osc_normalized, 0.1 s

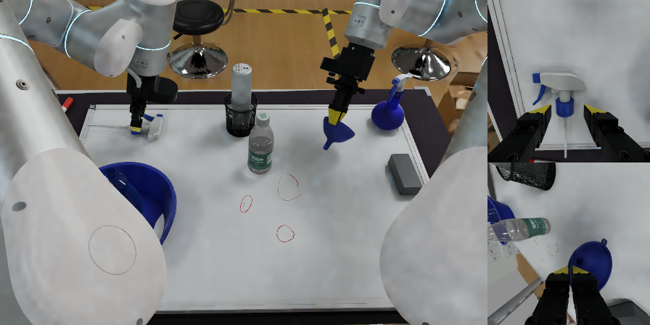R 783 -208 122, -54 31 -78, 41 -72 -56, 5. L 844 279 65, 2 25 -97, -100 1 -1, 53. Camera 69 33 813, 64 -2 -76, -2 -100 2

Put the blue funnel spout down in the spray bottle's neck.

[-0.014, 0.036, 0.134, 0.052, -0.068, 0.082, 1.00, -0.057, -0.010, 0.083, -0.138, -0.004, -0.015, -0.23]
